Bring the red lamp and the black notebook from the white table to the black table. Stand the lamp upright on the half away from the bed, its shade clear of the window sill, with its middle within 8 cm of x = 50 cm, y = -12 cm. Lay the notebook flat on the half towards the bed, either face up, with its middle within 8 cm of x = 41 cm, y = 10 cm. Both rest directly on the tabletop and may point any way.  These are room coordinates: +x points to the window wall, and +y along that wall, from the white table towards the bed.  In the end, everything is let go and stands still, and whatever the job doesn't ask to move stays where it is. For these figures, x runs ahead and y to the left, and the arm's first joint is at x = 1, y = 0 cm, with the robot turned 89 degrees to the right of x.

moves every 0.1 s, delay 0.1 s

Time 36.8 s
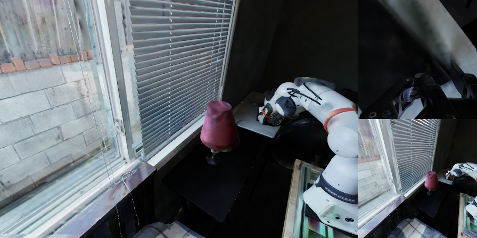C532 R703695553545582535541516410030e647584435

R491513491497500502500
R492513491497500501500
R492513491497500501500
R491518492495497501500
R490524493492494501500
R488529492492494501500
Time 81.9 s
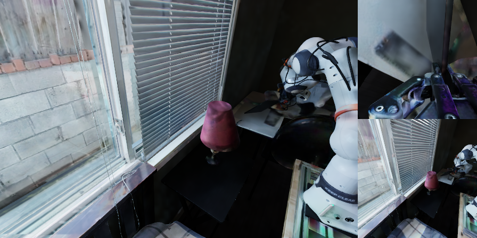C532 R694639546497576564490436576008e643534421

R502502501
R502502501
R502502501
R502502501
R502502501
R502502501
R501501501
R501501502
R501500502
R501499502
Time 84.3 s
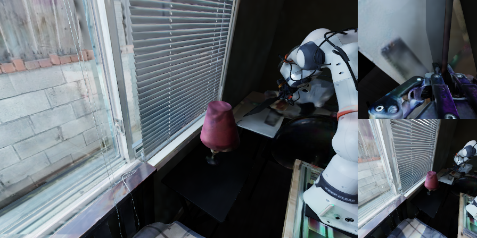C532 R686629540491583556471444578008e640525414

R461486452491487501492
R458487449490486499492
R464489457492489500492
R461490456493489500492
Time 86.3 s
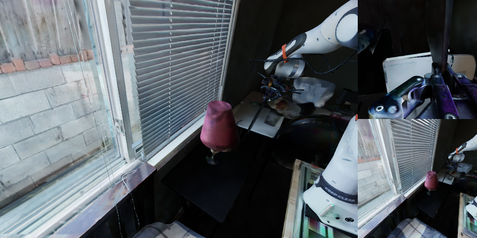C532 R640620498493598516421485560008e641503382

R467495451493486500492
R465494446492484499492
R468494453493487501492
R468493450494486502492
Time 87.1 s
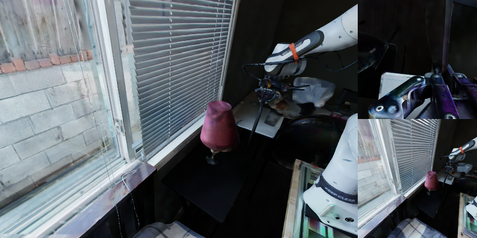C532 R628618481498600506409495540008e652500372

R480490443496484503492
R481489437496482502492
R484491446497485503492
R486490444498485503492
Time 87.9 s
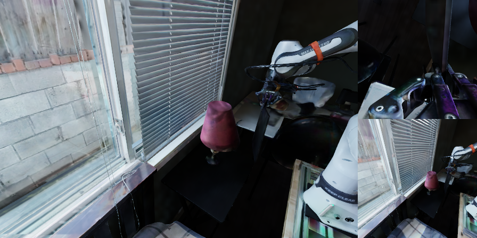C532 R620613459497600503401497516008e669499357

R486496444500482500492
R484497439501480498492
R487499448500483499492
R485501449502483497492
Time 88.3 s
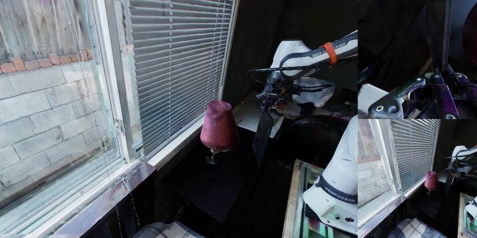C532 R615611447498600503400498503008e675501350

R484503449502483496492
R480506446503482494492
R485506454502485494492
R483508456504487493492e514507488
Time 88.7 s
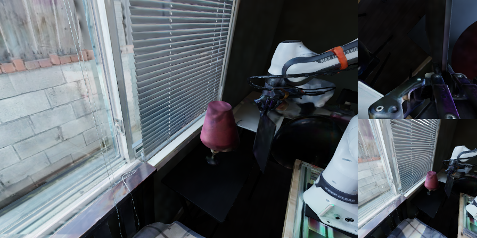C532 R609611436501600506401502489008e679503345

R480510457505487492492e509504493
R474513454505486490492
R478511460504489492492
R477513461505489491492
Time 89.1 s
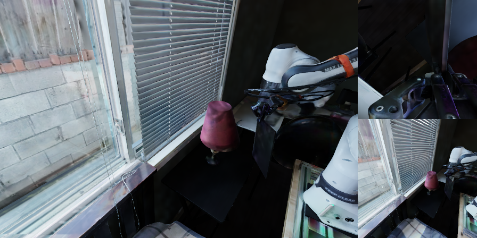C532 R602613427507599512403510478008e678503343

R477515463505489490492
R473518462506488488492
R479517468505490489492
R478518468505490488492
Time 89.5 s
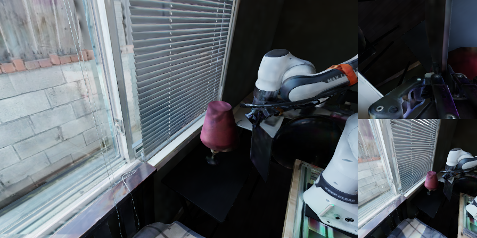C532 R594615418514597519406519471008e676502344

R476518469506490488492
R471518467507489487492
R476514473505491489492
R475515473505490488492
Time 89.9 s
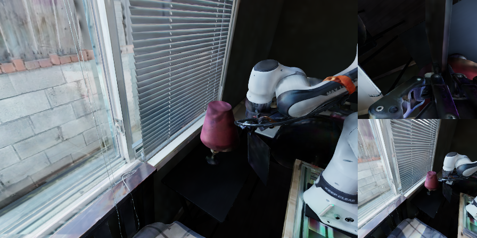C532 R586620409520594526411529464008e668500346

R475514473506490487492
R471515470507489485492
R477513474506491487492
R475514473506491487492
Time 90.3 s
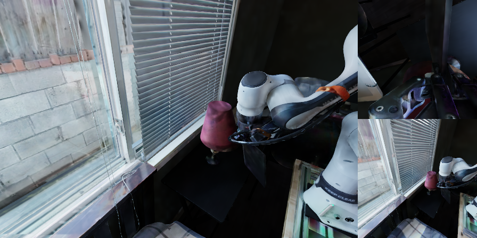C532 R578623402526591534417539459008e658498349

R474515473506490486492
R471516471507489485492
R477513476506491487492
R475517477506491487492
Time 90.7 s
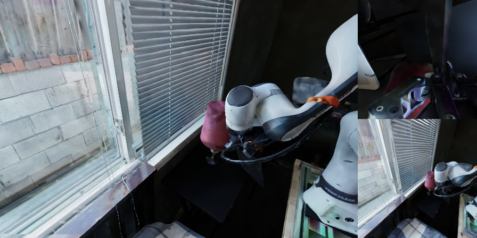C532 R570627395531586542425549455008e645498353

R473519480507490486492
R470522480508488485492
R467527481508487484492
R465531483508487484492
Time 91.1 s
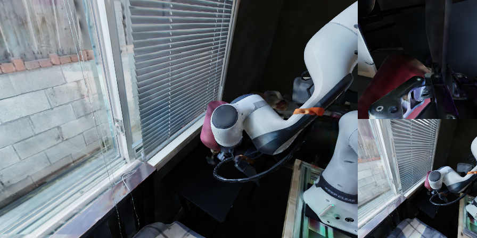C532 R561631389534580550435558452008e630501356

R465533486508487484492
R466535491508487484492
R466536495508487484492
R468535497508487485492
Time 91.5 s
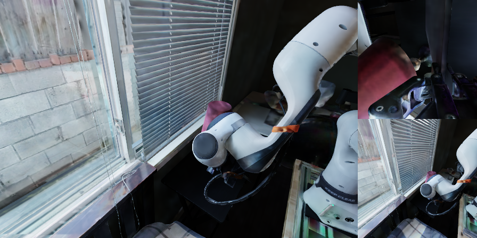C532 R550641386536572559449569449008e612508359

R475527497507490487492
R479523498506491488492
R483518499506492489492
R485514500505491490492
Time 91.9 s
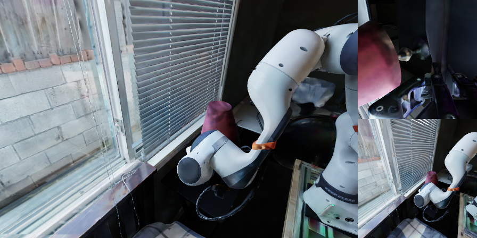C532 R542650386537565566459575448008e598518361

R487511499505492490492
R490509499504492490492
R493506498503493491492
R495504498503493491492
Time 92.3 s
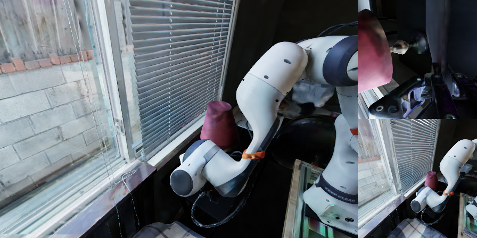C532 R537655387537562570464579449008e591524360

R496502498503493491492
R496501498503493492492
R496502498503493492492
R498500498503494492492
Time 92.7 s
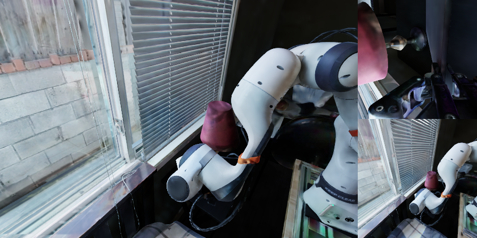C532 R535658387536560571468580449008e589528360

R501498498502495493492
R503496498502496493492
R504495498502496494492
R504494498502496494492
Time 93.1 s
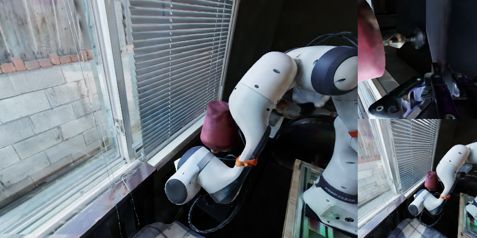C532 R534659387536559572469581449008e587529360

R504494497502496494492
R504495497502496495492
R502497497501497496492
R501499499
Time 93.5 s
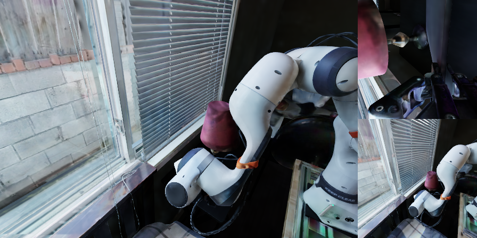C532 R534658387536556574474583450008e587530358

hold
R501500502
hold
hold
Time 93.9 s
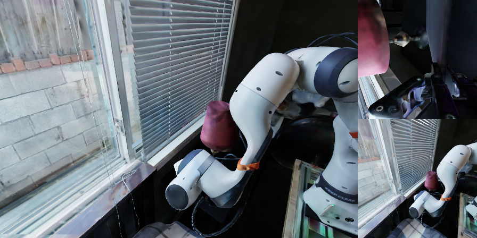C532 R535657387537555575476583450008e587530358

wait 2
R498515496
R496529492
R495530492
R493540490
R491545488
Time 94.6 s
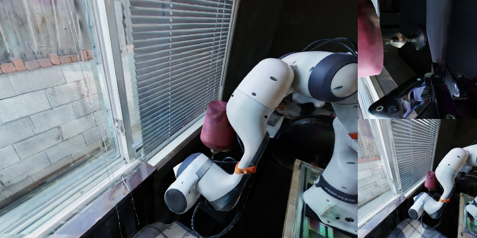C532 R535662386538555575478583450008e584533357

R491537490500501503492
R492536491500501504514
R493535492500502504509
R495538492500502505510
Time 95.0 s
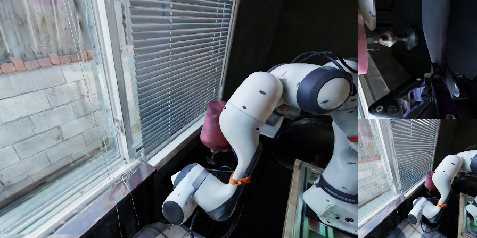C532 R533670384538554575480584450012e580540356

R495540493500502504500
R495540493500501504500
R494538494499501504500
R494530495499501505500
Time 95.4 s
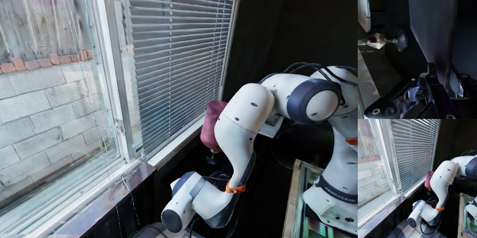C532 R533679382538554575479584450019e577547355

R494526495500501505500
R495523496500501504500
R495521496500501504500
R496520496499501504500
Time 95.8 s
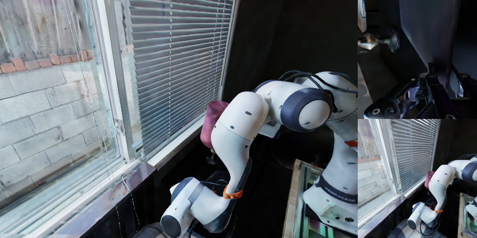C532 R533685382538554575479584450019e575552355

R496520496499501504505
R496519496499501504505
R497518496500501505500
R496516496500500505510
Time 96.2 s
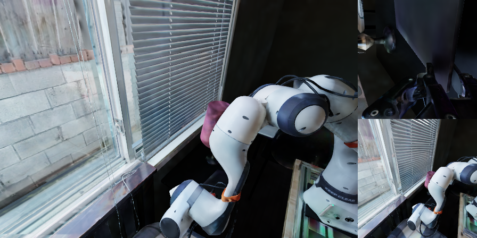C532 R532688382539554575479584450024e574555355

R497515496500500504510
R497512496499500504508
R496510496499501504500
R496508497499501504500
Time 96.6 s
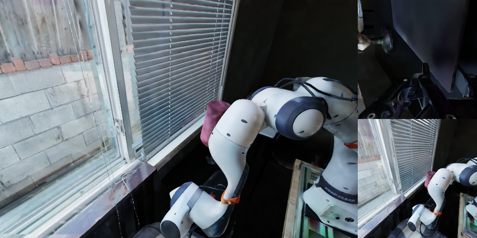C532 R532690381538554575479584450034e573556354

R496508497499501504500
R497508496499501504500
R498507496499501504500
R500505497
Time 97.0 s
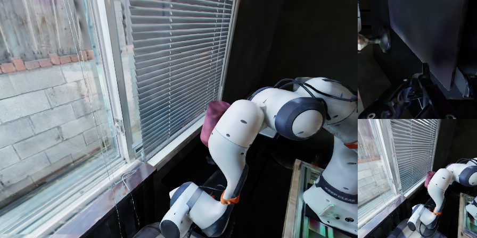C532 R531692381537555574477583450034e573557354

R500502498
hold
hold
hold
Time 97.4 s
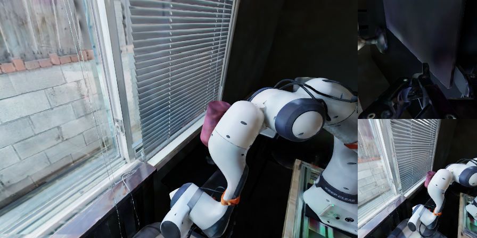C532 R531693380537556574475583450034e573557354

R502499500
R502499500
R502499500
R502499500
R502499500
R502499500
R502499500
R502499500
R502499500
R502499500
R502499500
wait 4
R497498494
R493498487
R490497479
R486497473
R485491471
